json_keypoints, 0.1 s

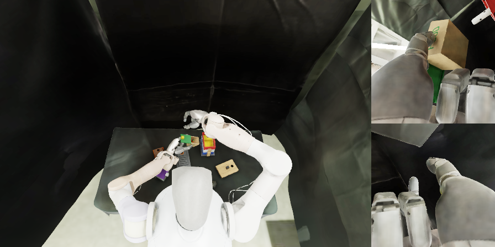R 506 16 422, 2 57 -82, -100 2 -1, 30, tips -46 -77 199, -43 -114 198, -22 -78 97, -3 -80 91, 16 -85 80. L 508 -13 193, 19 -98 -9, 98 18 2, 52, tips -50 67 198, -49 132 199, -25 78 97, -3 80 93, 15 86 83. Camera -113 10 1352, 56 0 -83, 0 -100 -1
{"right": {"points": [504.3, -53.1, 520.4, 531.5, 15.3, 422.3, 481.1, 16.3, 422.0], "thumb": [-46.4, -77.0, 199.2], "index": [-42.9, -114.4, 197.8], "middle": [-21.8, -78.3, 97.4], "ring": [-2.6, -79.8, 90.8], "little": [15.7, -85.5, 80.3]}, "left": {"points": [485.8, 104.5, 203.5, 543.6, -6.3, 193.8, 472.5, -19.6, 192.2], "thumb": [-49.6, 67.0, 198.0], "index": [-48.5, 132.0, 198.8], "middle": [-24.7, 78.4, 97.3], "ring": [-2.9, 80.1, 93.3], "little": [15.0, 85.5, 83.0]}}

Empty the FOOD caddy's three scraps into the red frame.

{"right": {"points": [504.4, -52.9, 520.5, 532.6, 15.3, 422.3, 479.9, 16.4, 422.1], "thumb": [-46.3, -77.2, 199.1], "index": [-42.8, -114.1, 197.7]}, "left": {"points": [508.2, 90.5, 203.6, 539.8, -25.4, 191.2, 512.8, -29.3, 188.5], "index": [-48.7, 132.4, 198.8], "ring": [-2.8, 80.1, 93.4]}}
